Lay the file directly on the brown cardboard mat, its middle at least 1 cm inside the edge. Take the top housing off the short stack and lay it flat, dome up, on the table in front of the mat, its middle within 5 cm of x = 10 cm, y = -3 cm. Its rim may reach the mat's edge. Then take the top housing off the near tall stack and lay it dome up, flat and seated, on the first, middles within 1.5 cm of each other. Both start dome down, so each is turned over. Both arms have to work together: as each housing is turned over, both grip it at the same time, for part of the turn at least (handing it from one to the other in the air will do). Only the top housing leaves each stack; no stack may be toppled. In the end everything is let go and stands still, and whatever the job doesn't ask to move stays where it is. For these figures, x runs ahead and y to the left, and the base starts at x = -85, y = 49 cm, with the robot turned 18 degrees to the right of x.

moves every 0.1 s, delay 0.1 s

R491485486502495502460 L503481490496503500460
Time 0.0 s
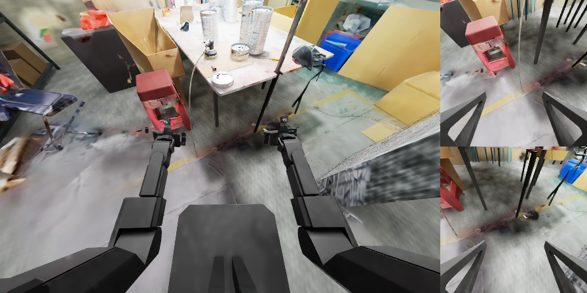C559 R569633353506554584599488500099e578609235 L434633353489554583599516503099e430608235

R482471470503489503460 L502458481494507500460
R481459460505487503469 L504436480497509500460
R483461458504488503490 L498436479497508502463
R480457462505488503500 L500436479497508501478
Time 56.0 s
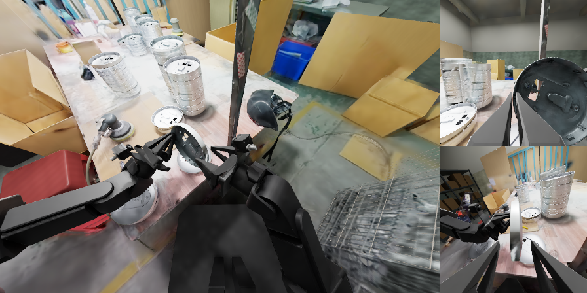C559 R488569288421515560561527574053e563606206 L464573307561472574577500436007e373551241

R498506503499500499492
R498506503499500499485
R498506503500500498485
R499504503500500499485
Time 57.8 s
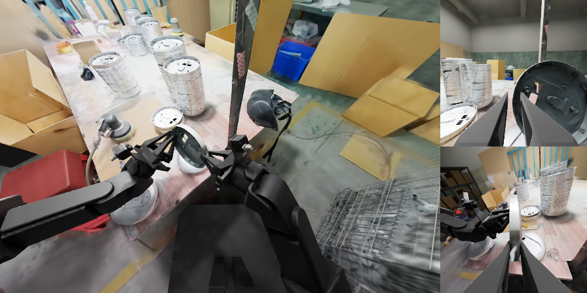C559 R488572288422517560562527574016e563606206 L464573307561471574577500436022e373551241

R501497499
R500497499
hold
L491497489
L482493478
L481495477
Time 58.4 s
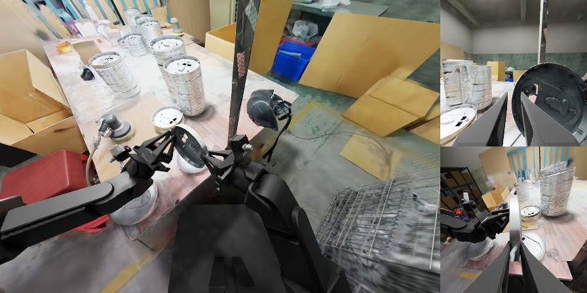C559 R488572288422517560562527574016e564606206 L463572305561469573577499436023e373550240

R499503501506500495490 L479488479498500503500
R499506503512499490490e517501515 L480481477
R498506501508498492490e518501515 L486485482
R497508500508498490490 L486485483
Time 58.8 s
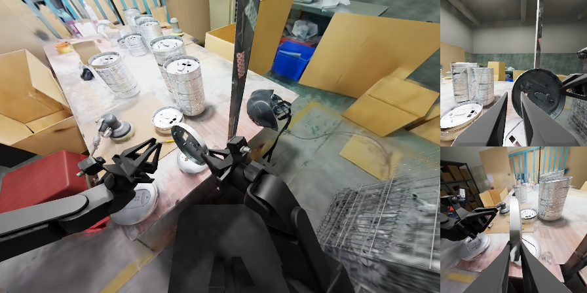C559 R488572289423516561563515576016e566607208 L456567296561471574577499436023e368537236

R496510500511499488490 L482481479
R495506499508498493490 L486487483
R497507501508498492490 L494495493499501503500
R496509502512498488490 L500499498
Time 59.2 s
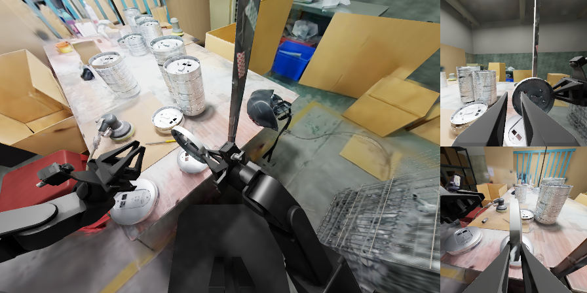C559 R487574290425517563564497577016e570607212 L450562291561471573577501436023e366525234

R496511502513498486490
R496511501513498487490
R496511501513497487490
R496511501513497486490
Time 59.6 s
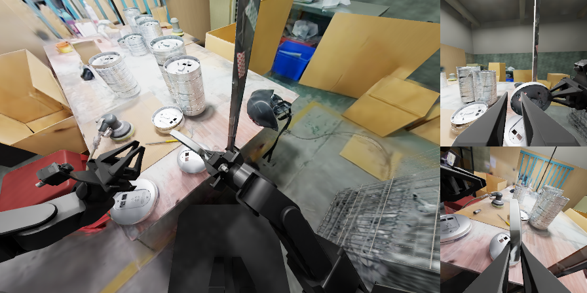C559 R486576292427518566560471575016e573607217 L450562291561471573577501436023e366525234

R496510503514498487490
R495510501514498487490
R496512501513498486490
R496511501513497487490
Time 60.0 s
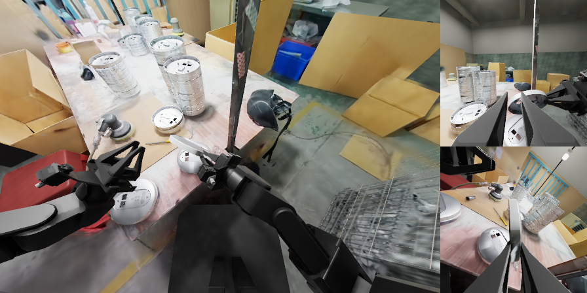C559 R485579293429518568550445567015e577606222 L450562291561471573577500436023e366525234

R496510502513498487490
R496512501513498486490
R495511500513498487490
R497511501514498486490
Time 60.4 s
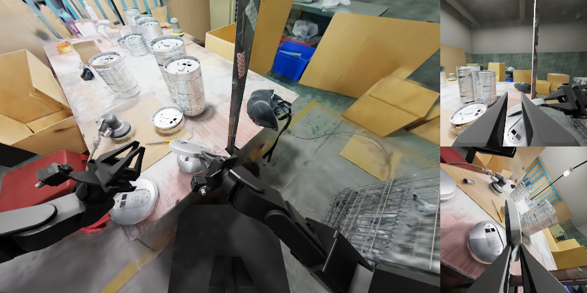C559 R484582294431517571537425554014e580605228 L450561291561471573577500436023e366525234

R497511502514498486490
R496511502514497486490
R496512501513498487490
R497513501513498487490
